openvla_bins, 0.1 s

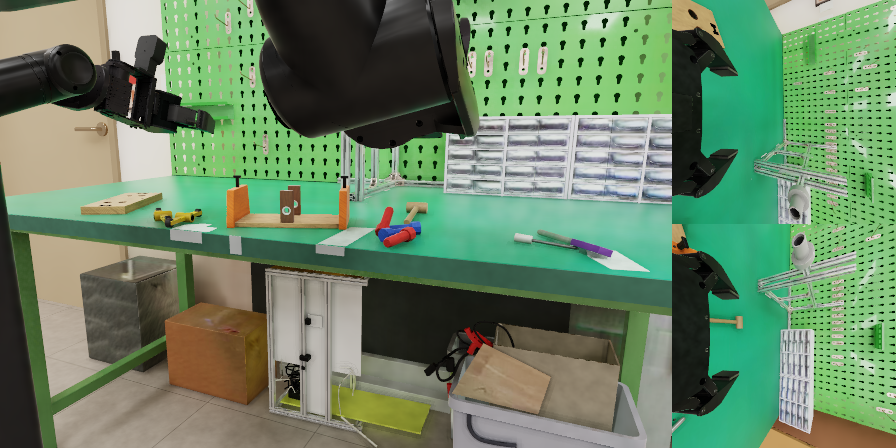R 174 -164 830, 34 13 93, 93 7 -35, 108. L -312 -212 1008, 37 9 92, 92 10 -38, 108. Camera 172, 0 -98 -19

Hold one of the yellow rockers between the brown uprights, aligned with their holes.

129 134 120 117 127 134 255 126 133 123 119 129 135 255
